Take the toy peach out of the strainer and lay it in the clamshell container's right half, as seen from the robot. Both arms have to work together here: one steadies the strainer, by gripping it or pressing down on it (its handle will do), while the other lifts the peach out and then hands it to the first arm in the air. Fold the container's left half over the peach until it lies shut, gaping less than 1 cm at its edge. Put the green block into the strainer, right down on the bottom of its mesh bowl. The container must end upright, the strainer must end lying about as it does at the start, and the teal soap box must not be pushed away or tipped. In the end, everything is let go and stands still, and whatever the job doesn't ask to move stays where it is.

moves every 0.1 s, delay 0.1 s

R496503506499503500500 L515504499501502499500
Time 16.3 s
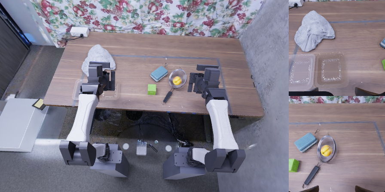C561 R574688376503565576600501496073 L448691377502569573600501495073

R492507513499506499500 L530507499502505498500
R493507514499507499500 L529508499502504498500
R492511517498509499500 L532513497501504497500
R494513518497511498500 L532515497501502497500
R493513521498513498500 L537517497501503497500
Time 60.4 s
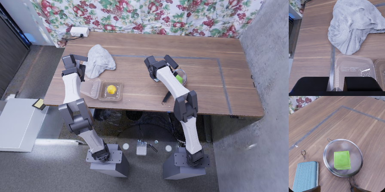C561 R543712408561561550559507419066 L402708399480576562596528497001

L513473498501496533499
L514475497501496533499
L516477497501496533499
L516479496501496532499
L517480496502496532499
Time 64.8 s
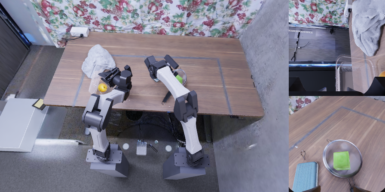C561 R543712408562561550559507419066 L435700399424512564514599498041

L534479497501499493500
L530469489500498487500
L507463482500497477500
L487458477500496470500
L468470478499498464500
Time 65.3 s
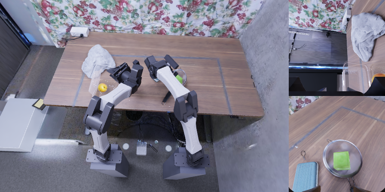C561 R543712408562561550559507419066 L448689399428520567527596500041

L456488481496499461500
L451511485494501460500
L454523489494503459500
L461529492496505457500
L467527495499506456500
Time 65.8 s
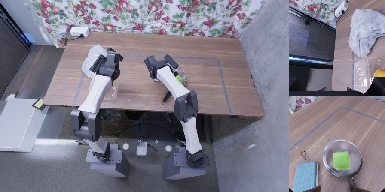C561 R543712408562561550559507419066 L426683395439550561565576503041

L476531498503507455500
L483536500505507455500
L495543502505507456500
L504550503505507457500
L525543506504507467500
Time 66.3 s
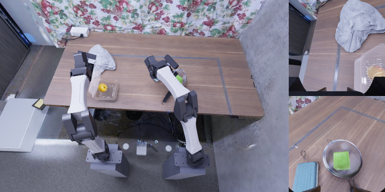C561 R543712408562561550559507419066 L409697392468573561593537505041

L540533510503506476500
L549521510503504487500
L550512512504503493500
L544512508503500498500
L535509505504498501500
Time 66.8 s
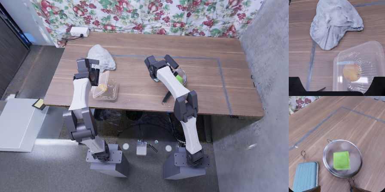C561 R543712408562561550559507419066 L423711393489579561599516497041

L527510504505496503500
L523512504505495504500
L518515504505495505500
L515516503505495505500
L508514502505495503500
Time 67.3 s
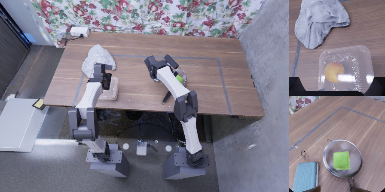C561 R543712408562561550559507419066 L436720392486578561598521495041

L502511501505495501500
L498504502505495500500
L498502501503496499500
L498490500500497499500
L498479500499497499500
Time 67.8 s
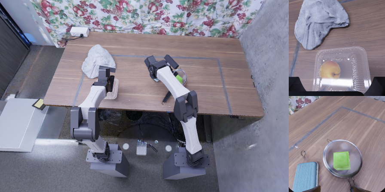C561 R543712408562561550559507419066 L438723393483575564597524498041

L505467496499497510500
L513457493500497521500
L529462482499498530500
L538468472498497535500
L536473466498495538500
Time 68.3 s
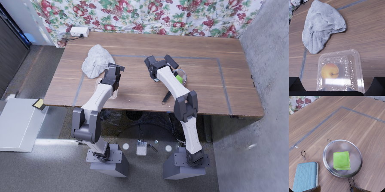C561 R543712408562561550559507419066 L447714391471570565590543495041

L533474465499493540500
L513480477501491529500
L496487486501490518500
L483491492501490509500
L483491497502492505500
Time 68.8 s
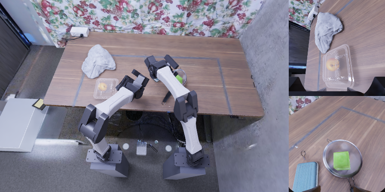C561 R543712408562561550559507419066 L462708382449555566569572494041

L491494500501495502500
L495495501501496501500
L497497501
hold
L499502500
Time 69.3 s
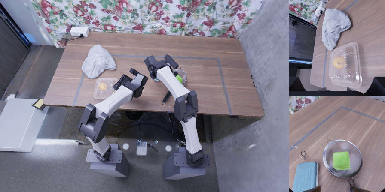C561 R543712408562561550559507419066 L459706381443552564567574499041

L500502500
hold
hold
hold
hold
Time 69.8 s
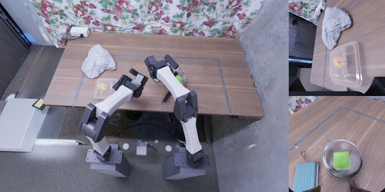C561 R543712408562561550559507419066 L458707381443552563567575499041

hold
hold
hold
hold
hold
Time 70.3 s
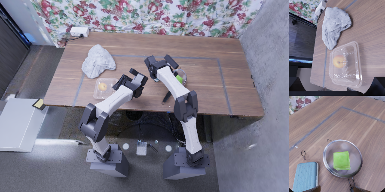C561 R543712408562561550559507419066 L458706381443552563567574499041

hold
hold
hold
hold
hold
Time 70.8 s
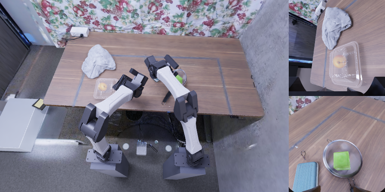C561 R543712408562561550559507419066 L458706381443552563567574499041

done
